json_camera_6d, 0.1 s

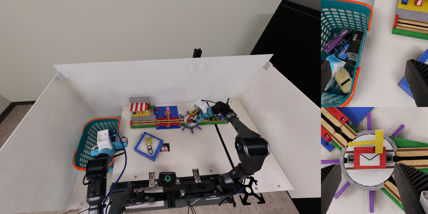R 259 72 896, -36 28 89, 68 -58 45, 65. L -260 191 669, -15 -10 98, 97 -19 13, 89. Camera 866, -1 -62 -79
{"right": {"position": [0.259, 0.072, 0.896], "rotation": [-0.642, -0.766, -0.020, 0.677, -0.580, 0.453], "gripper": 0.065}, "left": {"position": [-0.260, 0.191, 0.669], "rotation": [-0.177, -0.975, -0.132, 0.972, -0.194, 0.132], "gripper": 0.089}}

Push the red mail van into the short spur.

{"right": {"position": [0.249, 0.078, 0.920], "rotation": [-0.645, -0.764, -0.020, 0.675, -0.582, 0.453], "gripper": 0.065}, "left": {"position": [-0.260, 0.191, 0.668], "rotation": [-0.177, -0.975, -0.132, 0.972, -0.195, 0.131], "gripper": 0.090}}
